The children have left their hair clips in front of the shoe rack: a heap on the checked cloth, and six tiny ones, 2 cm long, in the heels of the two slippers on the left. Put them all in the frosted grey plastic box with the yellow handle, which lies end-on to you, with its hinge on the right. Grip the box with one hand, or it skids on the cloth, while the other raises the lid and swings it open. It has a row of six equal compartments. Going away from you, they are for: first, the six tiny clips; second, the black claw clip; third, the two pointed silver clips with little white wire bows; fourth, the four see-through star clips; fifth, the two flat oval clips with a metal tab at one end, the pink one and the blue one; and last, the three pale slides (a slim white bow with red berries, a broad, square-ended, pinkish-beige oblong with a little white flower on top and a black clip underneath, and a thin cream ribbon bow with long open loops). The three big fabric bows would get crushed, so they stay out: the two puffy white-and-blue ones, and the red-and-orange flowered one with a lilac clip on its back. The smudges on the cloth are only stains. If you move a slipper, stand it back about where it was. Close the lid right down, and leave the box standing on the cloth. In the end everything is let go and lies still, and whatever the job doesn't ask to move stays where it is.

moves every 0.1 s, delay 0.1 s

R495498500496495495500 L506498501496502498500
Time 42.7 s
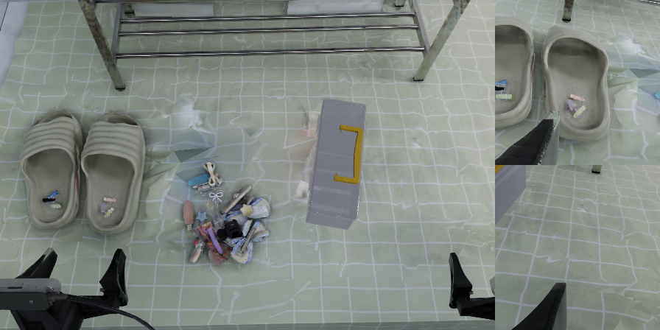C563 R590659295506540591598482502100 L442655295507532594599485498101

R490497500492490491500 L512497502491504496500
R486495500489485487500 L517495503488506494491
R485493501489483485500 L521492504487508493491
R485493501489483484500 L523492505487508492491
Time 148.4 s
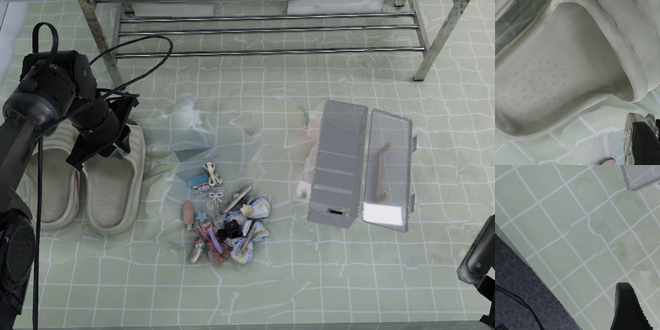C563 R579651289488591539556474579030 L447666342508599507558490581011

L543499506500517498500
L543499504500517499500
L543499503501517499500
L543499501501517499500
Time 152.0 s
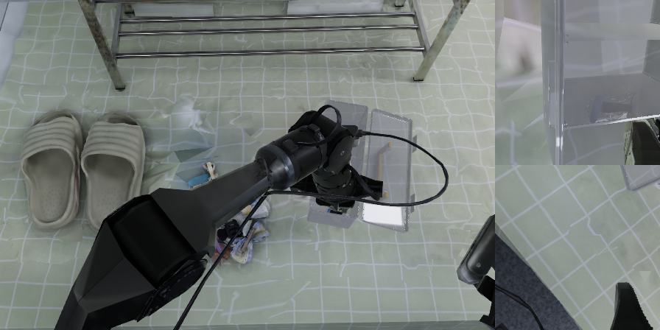C563 R579651289488591539556474579030 L540678321529596499594471482011

L503510499
L502508498
L501505498
L501503498
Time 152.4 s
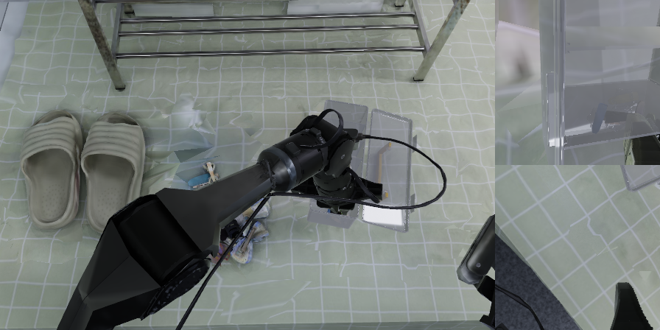C563 R579651289488591539556474579030 L541681322529596499594471482011

L501502498
L501501498
L500501498
hold
hold
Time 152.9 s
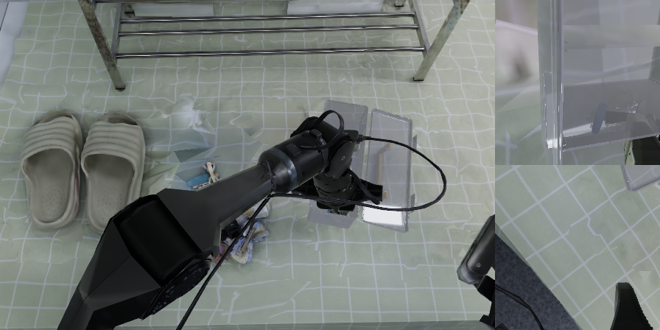C563 R579651289488591539556474579030 L541681321529596498594471481011

hold
hold
hold
L500499500501500500514
L500499500501500500509
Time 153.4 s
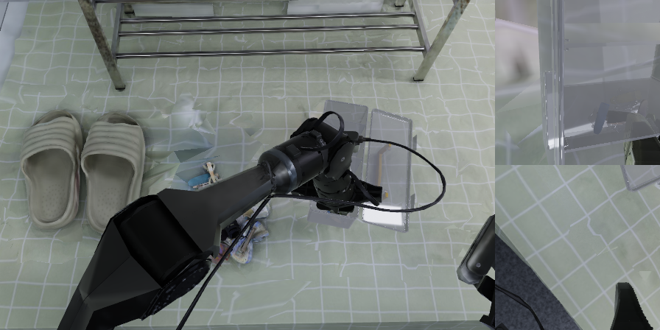C563 R579651289488591539556474579030 L541681321529596498594472480013

hold
L500498501
L500498502
L500498501
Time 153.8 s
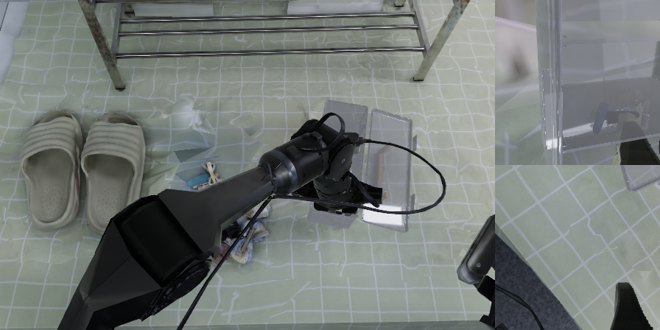C563 R579651289488591539556474579030 L541682321529596498594472480020

L500498501
L496485501
L492473501
L486463501
L481459501
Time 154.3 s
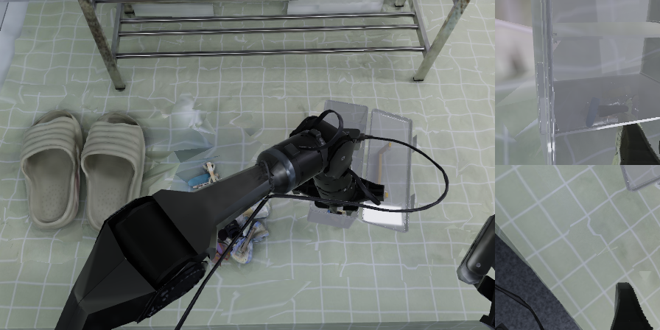C563 R579651289488591539556474579030 L541677321530595500593470479020

L472466506501497504500
L464475511503494506500
L458483513505492507500
L454489513505491507500
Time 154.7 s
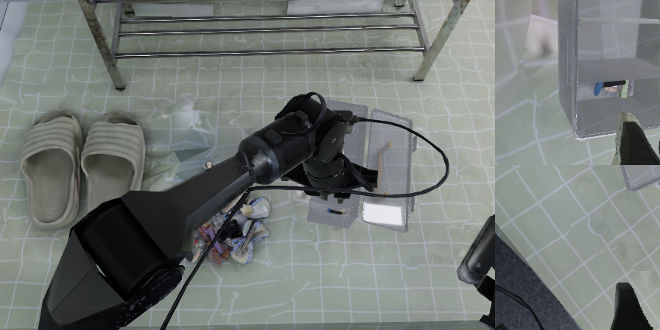C563 R579651289488591539556474579030 L534666322528596503594473481020

R495498512498504502500 L454491513504491506500
R489496525495508504500 L456490514505492504500
R483495535494512505500 L457489515505493503500
R480495539495513505500 L457489515505494503500
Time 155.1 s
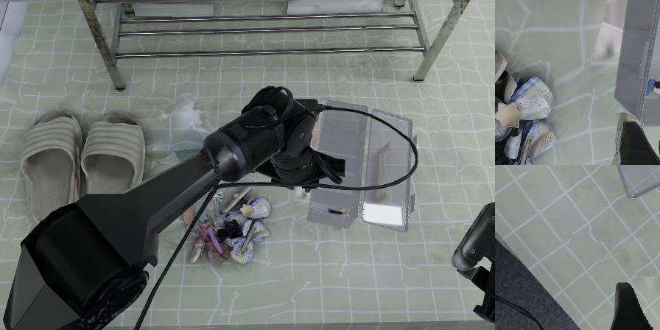C563 R577651293487593535560479577030 L520662325521597510597480487020

R477498538496513505500 L457489514505495502500
R474500537496512504500 L456490513505495502500
R471502535496511504500 L456491511505496502500
R469502533497510503500 L456491511504497502500
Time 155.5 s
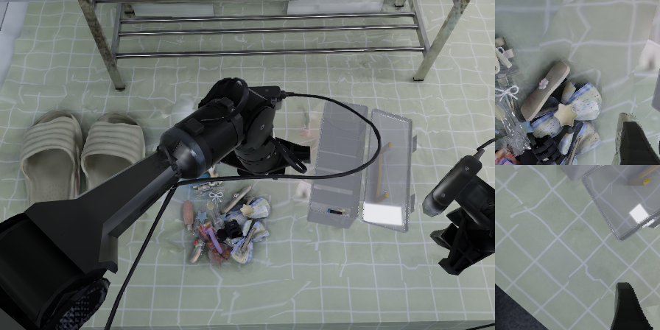C563 R570651304487594530571488569030 L507658329519597516598482493020

R467503531497510503500 L456491509504498501500
R466503529498509503500 L456491508504499501500
R464503528498509503500 L457491506504499500500
R463503527498508503500 L457492505504499500500
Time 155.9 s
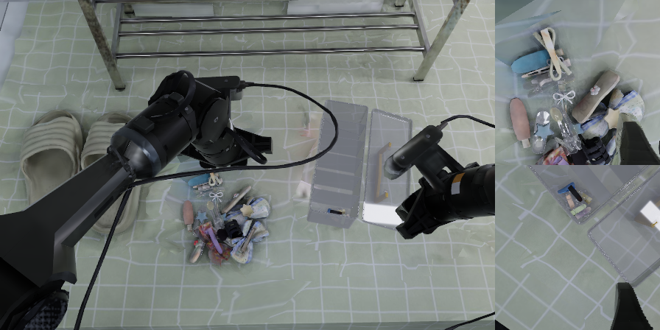C563 R559653313487596526578493562030 L492655332517596521599484494020

R462503525498508503500 L458492503504499500500
R462503524498508503500 L458492501504499500500
R461503523498508503500 L458493499504499500500
R460503522498507503500 L458493497504499500500
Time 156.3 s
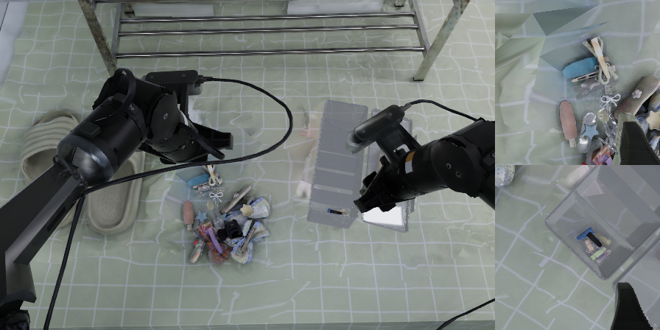C563 R547654320487596524584498555030 L478652332516595526599485495020

R460503521498507503500 L459494495504499500500
R460504520498507503500 L459495493504498500500
R460504518498507503495 L460495491505498500500
R460504517497507502495 L460496490505498501500
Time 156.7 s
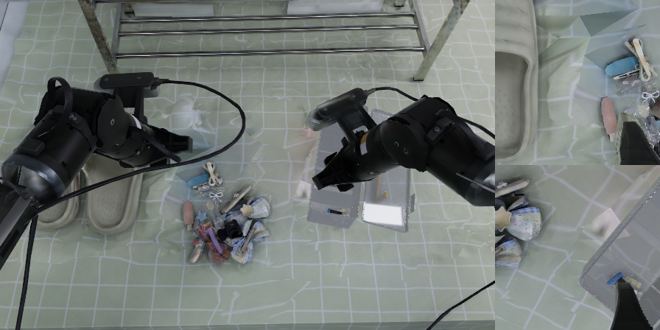C563 R534655327485596523588503547029 L465650330515594530599485496020

R460505515497507502500 L460496488505498501500
R461506513496507502500 L461497486506498502500
R461507511496507502500 L462498484506498502500
R460508510496507501500 L463499482506498502500
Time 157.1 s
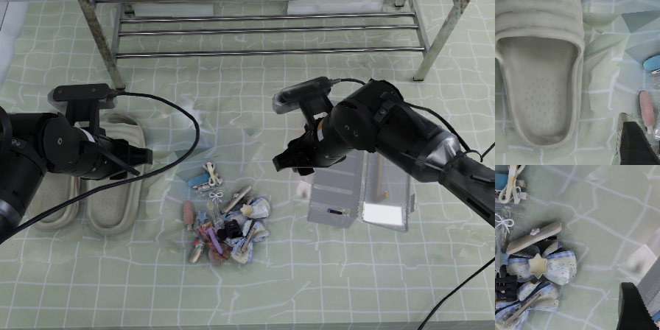C563 R521657333483596521591507540026 L451648326513592536599488497020

R460510508496507501500 L464500480506498503500
R460512506496507501500 L465501479506497504500
R461514504496507501495 L466503477506497505500
R461515503496507501495 L467504476507497505500
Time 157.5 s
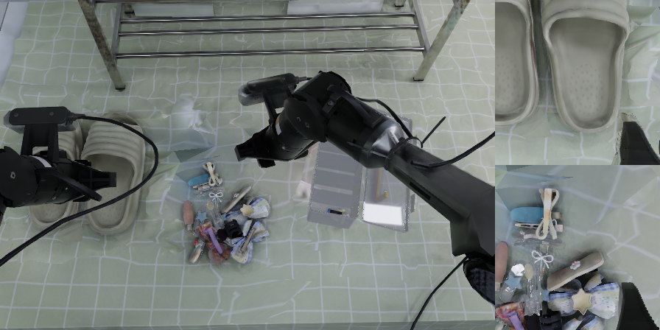C563 R508661336483597518594511532025 L439648319508590543600492499020

R461517502497507501500 L469505474507497506500
R462518502497506501500 L470506473507496506500
R466519502498504500500 L481504482504497504500
R472518502498503500500 L491502492502499502500
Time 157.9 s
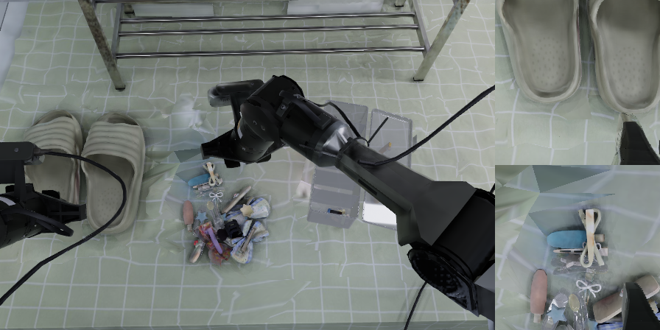C563 R495667338482597516596514524022 L429650310500587549600498502020

R478516502 L498500499
R486511501
R489509500
R491508500
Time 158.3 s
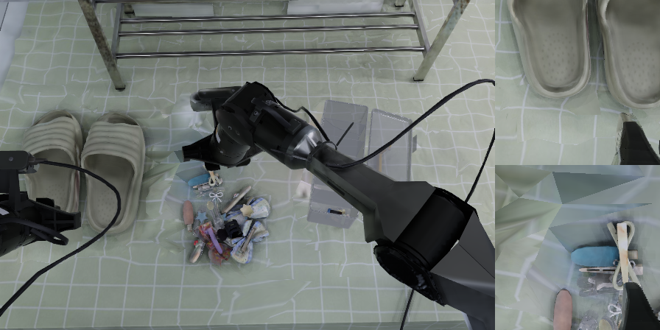C563 R488672339482597515596515522022 L428650308499586550600500502020

R491508500
R492508500
R493507500
R493506500
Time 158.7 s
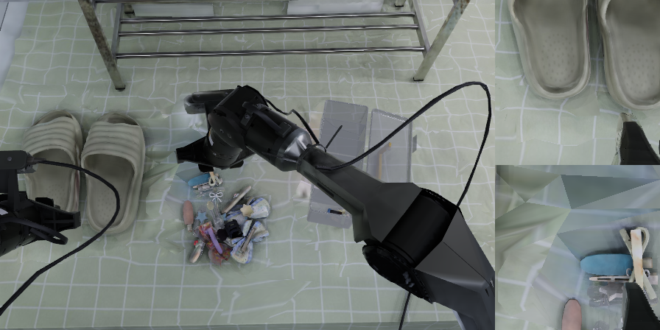C563 R485675339482597515596515522022 L428650309499586551600499503020

R493506500
R493506500
R496504499
R498502498
